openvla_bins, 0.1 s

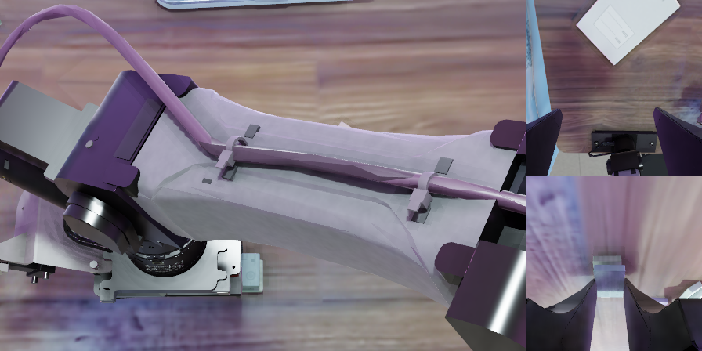R -30 71 700, 0 33 94, 0 -94 33, 25. L -390 -127 467, -2 -12 99, 100 -2 2, 87. Camera 708, 1 -34 -94

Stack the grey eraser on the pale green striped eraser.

128 128 128 128 128 128 42 128 128 128 128 128 128 255
